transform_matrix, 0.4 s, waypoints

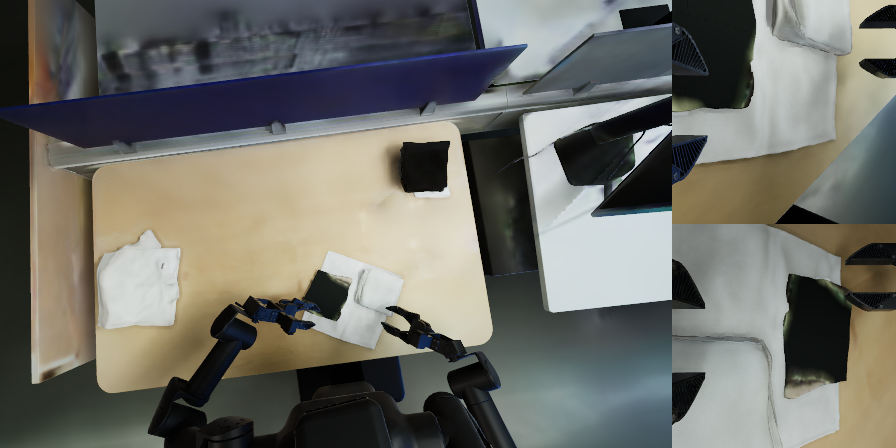R 147 -187 68, 33 67 -67, 90 -44 0, 50. L 171 80 57, -34 -67 -66, -89 45 -1, 49. Camera 398 -36 1131, 10 0 -100, -12 -99 -1
right matrix: 0.294 0.899 0.325 0.147 0.597 -0.439 0.672 -0.187 0.747 -0.004 -0.665 0.068; gripper: 0.050
left matrix: -0.305 -0.891 -0.336 0.171 -0.588 0.454 -0.669 0.080 0.749 -0.006 -0.663 0.057; gripper: 0.049

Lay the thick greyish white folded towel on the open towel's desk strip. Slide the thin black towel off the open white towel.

right matrix: 0.295 0.899 0.324 0.147 0.597 -0.438 0.672 -0.187 0.746 -0.005 -0.666 0.049; gripper: 0.049
left matrix: -0.314 -0.884 -0.345 0.169 -0.591 0.467 -0.658 0.078 0.743 -0.003 -0.669 0.034
